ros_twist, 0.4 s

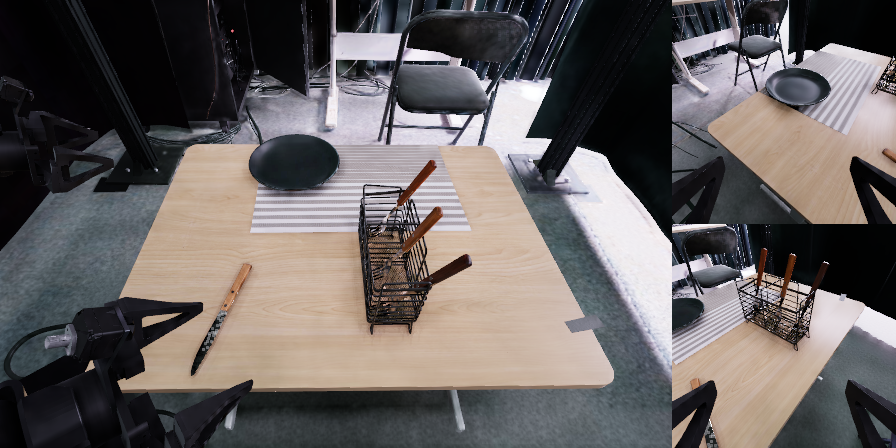R 561 -213 198, 94 4 -33, 3 -100 -2, 99. L 554 223 186, 94 -1 -35, -1 -100 2, 99. Base. Camera 566 -391 534, 42 52 -74, 79 -62 2

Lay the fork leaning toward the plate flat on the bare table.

right_twist: {linear: {x: 0.000, y: 0.000, z: 0.000}, angular: {x: 0.00, y: 0.00, z: 0.00}}
right_gripper: {position: 0.099}
left_twist: {linear: {x: 0.000, y: 0.000, z: 0.000}, angular: {x: 0.00, y: 0.00, z: 0.00}}
left_gripper: {position: 0.099}
cmd_vel: {linear: {x: 0.011, y: 0.018}, angular: {z: 0.044}}
